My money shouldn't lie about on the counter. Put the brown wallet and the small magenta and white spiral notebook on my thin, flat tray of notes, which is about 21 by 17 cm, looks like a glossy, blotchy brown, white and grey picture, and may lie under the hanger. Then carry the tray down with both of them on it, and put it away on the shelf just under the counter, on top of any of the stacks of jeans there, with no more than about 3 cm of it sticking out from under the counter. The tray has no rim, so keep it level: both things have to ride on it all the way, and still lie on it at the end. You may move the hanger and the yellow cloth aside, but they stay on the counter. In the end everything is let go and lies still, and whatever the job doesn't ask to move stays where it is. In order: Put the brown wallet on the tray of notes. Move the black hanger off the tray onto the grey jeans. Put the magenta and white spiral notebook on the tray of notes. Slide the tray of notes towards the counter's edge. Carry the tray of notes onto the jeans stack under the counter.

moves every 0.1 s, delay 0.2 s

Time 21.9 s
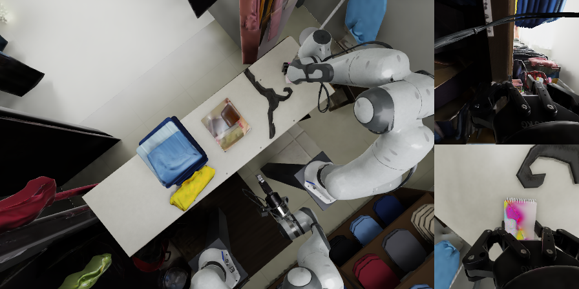C585 R601785369500600500400500503065e619637289 L552782233447500585500400500038e567667145

hold
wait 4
R500493499
R500484499
R496467496500499500490
R492457492499498500490
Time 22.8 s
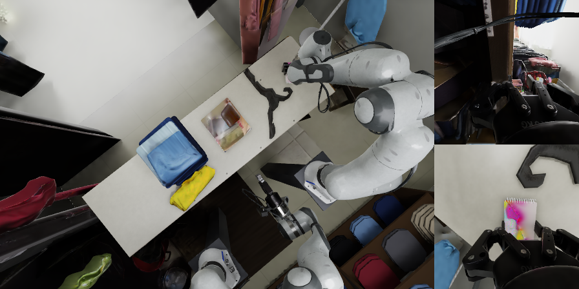C585 R601783369500600501400500503065e619635287 L552782233447500585500400500038e567667145

R477466481499496500490
R465480473500494500490
R453494464501492500490
R450497462501491500490
R450497462500491500490
